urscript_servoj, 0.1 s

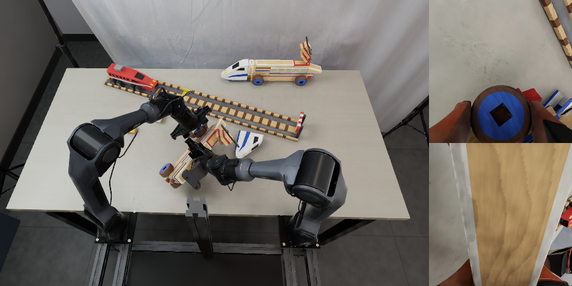R joints 60 96 -47 -74 21 -6, 223 38 110, 58 41 -71, 41 61 68, 31. L joints -36 105 -72 -13 43 -59, 330 40 101, 21 -30 -93, 50 -78 36, 51. Camera -192 -49 903, 50 3 -86, 3 -100 -2
servoj([1.0557, 1.6701, -0.8157, -1.2910, 0.3686, -0.1098]) # right
rq_move(175) # right
servoj([-0.6280, 1.8395, -1.2632, -0.2256, 0.7569, -1.0258]) # left
rq_move(125) # left

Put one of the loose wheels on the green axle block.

servoj([1.0598, 1.6733, -0.8139, -1.2746, 0.3779, -0.1130]) # right
rq_move(210) # right
servoj([-0.6250, 1.8395, -1.2575, -0.2216, 0.7450, -1.0240]) # left
rq_move(159) # left
